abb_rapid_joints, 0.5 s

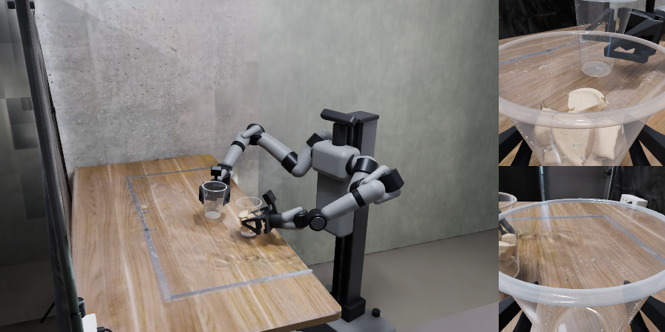R joints 47 139 62 -112 109 -19 -21, 608 -95 96, 59 80 -13, 81 -58 9, 75. L joints 44 137 56 -123 110 -23 -24, 555 62 73, 48 -87 -13, -88 -48 1, 76. Torso joints 489. Base. Camera 1457 1268 827, -56 -75 -34, -80 60 0
T_ROB_R: MoveAbsJ [47.3,138.9,61.8,-112.2,109.3,-19.1,-21.3], vmax, fine, tool0;
T_ROB_R: g_MoveTo 75.3;
T_ROB_L: MoveAbsJ [44.0,137.0,56.0,-122.8,110.1,-23.3,-23.8], vmax, fine, tool0;
T_ROB_L: g_MoveTo 75.7;
Set_torso [488.8];
Set_base [0.0,0.0,0.0];

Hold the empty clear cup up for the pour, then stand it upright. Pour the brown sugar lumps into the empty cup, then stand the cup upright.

T_ROB_R: MoveAbsJ [47.2,141.7,55.7,-112.7,114.1,-23.9,-24.2], vmax, fine, tool0;
T_ROB_R: g_MoveTo 72.8;
T_ROB_L: MoveAbsJ [43.3,140.4,52.7,-122.6,111.1,-27.5,-23.6], vmax, fine, tool0;
T_ROB_L: g_MoveTo 73.5;
